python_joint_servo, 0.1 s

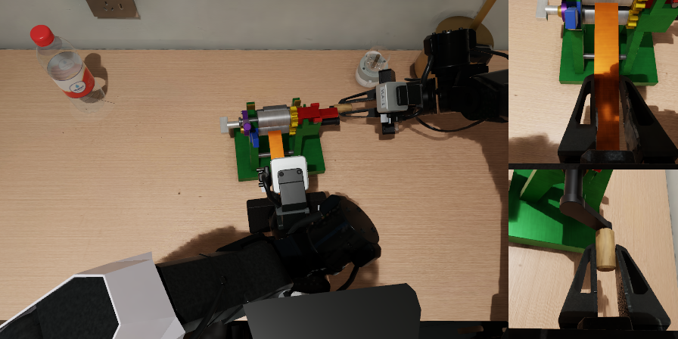R joints 7 119 -77 8 56 -80, 429 -146 95, 23 86 -46, 90 -2 43, 15. L joints -69 113 -74 5 60 -42, 293 -6 145, 86 -2 -51, -1 -100 3, 20. Camera 100 56 683, 37 -4 -93, -12 -99 0
right.servo_j([0.115, 2.072, -1.343, 0.133, 0.974, -1.400])
right.gripper.move(0.015)
left.servo_j([-1.196, 1.976, -1.288, 0.095, 1.045, -0.741])
left.gripper.move(0.020)

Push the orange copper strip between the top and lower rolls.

right.gripper.move(0.010)
left.servo_j([-1.179, 2.007, -1.303, 0.076, 1.031, -0.719])
left.gripper.move(0.019)
